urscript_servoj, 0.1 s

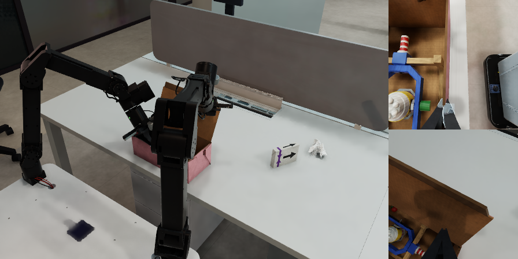R joints 23 95 83 -34 -3 -3, 422 -113 207, 60 32 -73, 46 -89 0, 0. L joints -34 103 70 -34 30 52, 288 8 95, -1 -61 -79, -100 3 -1, 2. Camera -411 -663 833, 67 48 -57, 58 -81 0
servoj([0.3974, 1.6575, 1.4483, -0.5976, -0.0464, -0.0605]) # right
rq_move(255) # right
servoj([-0.5908, 1.8032, 1.2269, -0.5962, 0.5273, 0.9071]) # left
rq_move(248) # left

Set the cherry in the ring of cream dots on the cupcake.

servoj([-0.5856, 1.8062, 1.2207, -0.6077, 0.5058, 0.9017]) # left
rq_move(255) # left
